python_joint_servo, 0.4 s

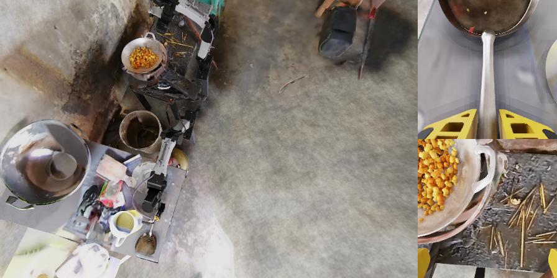R joints -12 78 97 -84 -5 -11, 277 -271 300, 43 0 -90, 1 -100 0, 94. L joints 89 128 128 -42 -2 -2, -3 835 232, -3 74 -67, 100 4 0, 16. Camera -253 660 1458, 6 -24 -97, -97 -24 0
right.servo_j([-0.206, 1.359, 1.688, -1.462, -0.085, -0.191])
right.gripper.move(0.094)
left.servo_j([1.558, 2.236, 2.237, -0.739, -0.031, -0.029])
left.gripper.move(0.016)

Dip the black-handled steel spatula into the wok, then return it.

left.servo_j([1.619, 2.219, 2.243, -0.753, 0.027, 0.020])
left.gripper.move(0.000)
